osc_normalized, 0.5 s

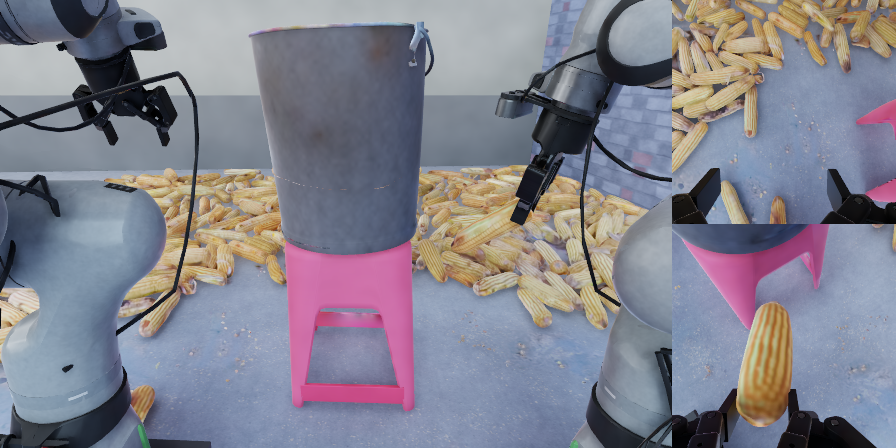R 280 -266 398, 16 22 -96, 83 -55 1, 42. L 347 377 490, 48 0 -88, -2 -100 -1, 88. Camera -415 4 617, 94 4 -33, 4 -100 0

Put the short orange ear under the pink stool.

[0.328, -0.183, -0.703, 0.248, -0.080, 0.371, 0.96, 0.000, 0.000, 0.000, 0.000, 0.000, 0.000, -1.00]
